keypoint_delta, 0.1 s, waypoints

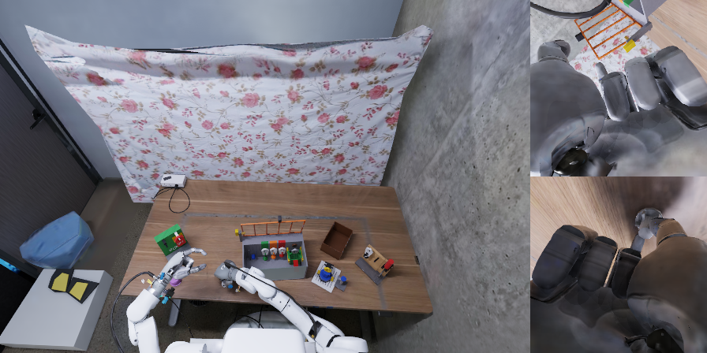R -216 1308 462, 2 100 2, 61 1 -79, 14, tips -48 -149 231, -47 -170 231, -22 -137 133, -3 -139 130, 16 -145 125. L -259 1030 450, 97 25 7, -12 19 97, 40, tips -78 138 222, -77 188 222, -35 144 124, -15 144 123, 4 153 118. Camera 1332, -1 76 65, 100 2 0

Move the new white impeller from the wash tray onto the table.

R501501500477500529524500470t492515504i495482505m500500500 L500499500499502504500500495t500501500m500500500
